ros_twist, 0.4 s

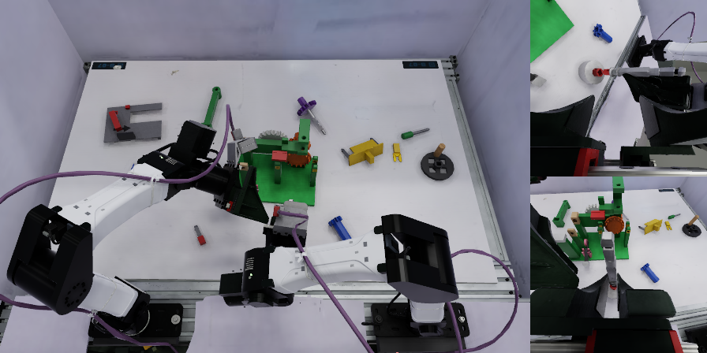R 174 -28 159, 95 -16 -26, -16 -99 0, 13. L 195 38 163, -10 -87 -48, -50 -37 78, 83. Camera -155 3 955, 48 2 -88, 0 -100 -2

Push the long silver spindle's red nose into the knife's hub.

right_twist: {linear: {x: 0.000, y: -0.003, z: -0.014}, angular: {x: -0.04, y: 0.01, z: 0.00}}
right_gripper: {position: 0.000}
left_twist: {linear: {x: 0.000, y: 0.000, z: 0.000}, angular: {x: 0.00, y: 0.00, z: 0.00}}
left_gripper: {position: 0.084}
